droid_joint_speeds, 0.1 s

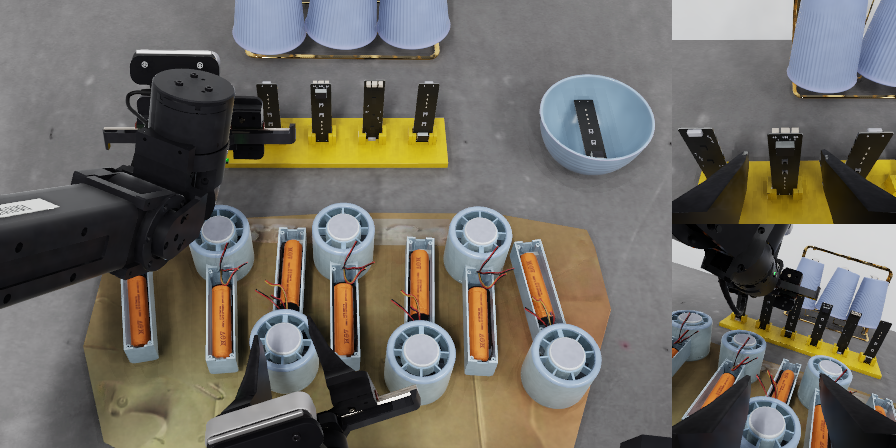R joints 72 111 41 64 59 -9, 275 41 120, 97 22 -9, 23 -94 23, 40. L joints -24 119 74 18 -22 -11, 543 127 94, 90 1 -43, 0 -100 -1, 39. Camera 2 -1 700, 55 1 -83, 1 -100 0

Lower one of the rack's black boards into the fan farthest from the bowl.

[0.00, 0.00, 0.00, 0.00, 0.00, 0.00, 0.56, 0.04, 0.17, 0.12, 0.17, 0.01, 0.04, 0.56]
